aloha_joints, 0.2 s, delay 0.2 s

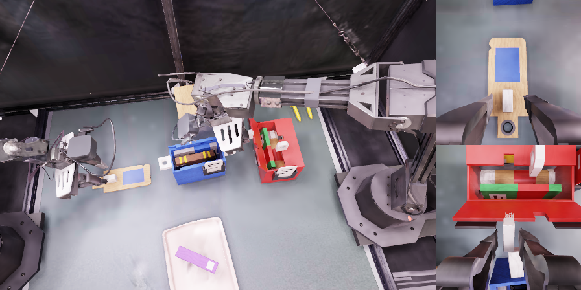R joints -23 22 -5 -9 94 -21, 185 -142 125, -1 -37 -93, -100 1 1, 22. L joints 47 -13 58 -43 27 78, 162 220 61, 2 -51 -86, -100 -4 0, 32. Camera -122 -38 732, 43 -6 -90, -14 -99 0
[0.812, -0.225, 1.005, -0.751, 0.473, 1.355, 0.61, -0.407, 0.382, -0.092, -0.165, 1.635, -0.375, 0.41]

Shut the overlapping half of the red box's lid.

[0.812, -0.225, 1.005, -0.751, 0.473, 1.355, 0.61, -0.407, 0.382, -0.092, -0.165, 1.635, -0.375, 0.11]
